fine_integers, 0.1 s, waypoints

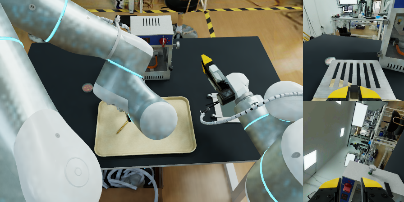R 763 -195 217, 92 35 16, 23 -19 -95, 32. L 695 108 95, 77 32 -56, 37 -93 -2, 12. Camera 76 26 857, 62 -3 -79, -4 -100 1
76298,-19494,21714,-13632,6938,-12031,3160,69529,10800,9543,-25707,-4807,-13616,1233

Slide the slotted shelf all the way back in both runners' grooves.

76304,-19509,21713,-13626,6938,-11991,3160,70062,-1632,13307,-27218,-306,-15352,0
